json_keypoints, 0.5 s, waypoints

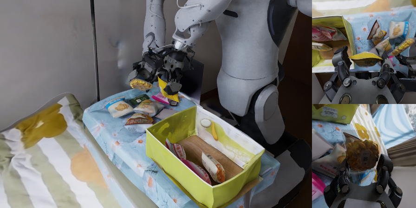R 355 -213 144, 74 60 -32, 62 -41 67, 83. L 358 -50 219, 45 -5 -89, -5 -100 3, 88. Camera 847 598 711, -48 -67 -57, -81 58 0
{"right": {"points": [266.4, -284.9, 183.0, 322.6, -192.4, 110.0, 386.6, -234.1, 178.8]}, "left": {"points": [304.0, -43.9, 326.5, 354.8, -104.1, 221.0, 360.6, 4.2, 217.7]}}

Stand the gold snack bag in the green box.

{"right": {"points": [282.2, -210.1, 199.3, 368.4, -121.5, 158.3, 409.1, -189.9, 220.4]}, "left": {"points": [318.8, 60.4, 353.3, 382.8, -7.1, 260.7, 403.6, 97.1, 260.1]}}
